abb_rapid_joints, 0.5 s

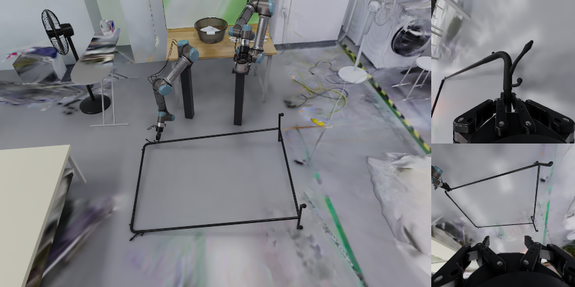R joints -103 -114 127 -137 -83 -10, -463 -353 312, -57 0 -82, -1 -100 0, 88. L joints 230 34 58 -214 -72 -131, -564 475 -623, -58 7 -81, 81 14 -57, 22. Camera -2516 -607 1600, 67 16 -72, 22 -98 -1
T_ROB_R: MoveAbsJ [-102.6,-114.4,127.0,-136.8,-83.0,-10.2], vmax, fine, tool0;
T_ROB_R: g_MoveTo 87.6;
T_ROB_L: MoveAbsJ [230.4,34.5,58.0,-213.7,-71.8,-131.2], vmax, fine, tool0;
T_ROB_L: g_MoveTo 22.0;

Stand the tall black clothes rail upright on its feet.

T_ROB_L: MoveAbsJ [231.0,29.6,65.7,-217.9,-72.4,-131.5], vmax, fine, tool0;
T_ROB_L: g_MoveTo 0.0;
